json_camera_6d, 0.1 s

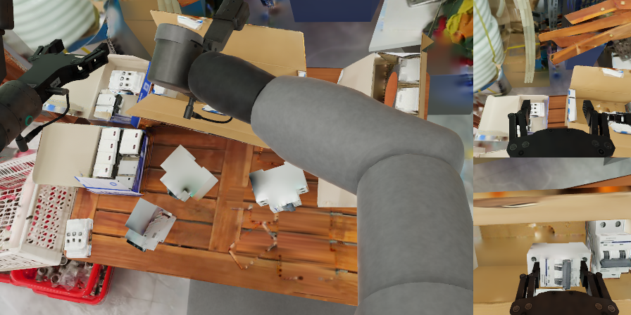R -1 -102 858, 31 9 95, 92 24 -32, 52. L -236 -165 724, 29 -62 72, 95 13 -27, 72. Camera 839, -25 -29 -92
{"right": {"position": [-0.001, -0.102, 0.858], "rotation": [0.254, -0.967, 0.005, 0.916, 0.239, -0.324], "gripper": 0.052}, "left": {"position": [-0.236, -0.165, 0.724], "rotation": [-0.075, -0.770, -0.633, 0.953, 0.131, -0.272], "gripper": 0.072}}

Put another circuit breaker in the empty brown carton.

{"right": {"position": [-0.001, -0.100, 0.860], "rotation": [0.251, -0.968, 0.008, 0.917, 0.235, -0.324], "gripper": 0.038}, "left": {"position": [-0.236, -0.165, 0.724], "rotation": [-0.075, -0.770, -0.633, 0.953, 0.131, -0.272], "gripper": 0.072}}
